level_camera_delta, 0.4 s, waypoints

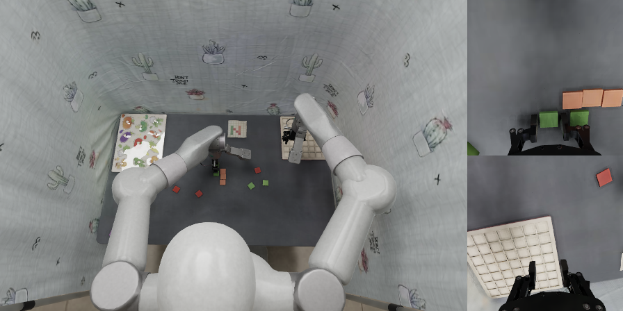R 251 1081 477, 0 100 0, -99 0 15, 33. L -64 1210 422, 0 100 1, -1 1 -100, 31. Camera 1223, 1 93 36, 100 -1 0

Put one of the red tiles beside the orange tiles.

R500500500500500500501 L491482492500504500499
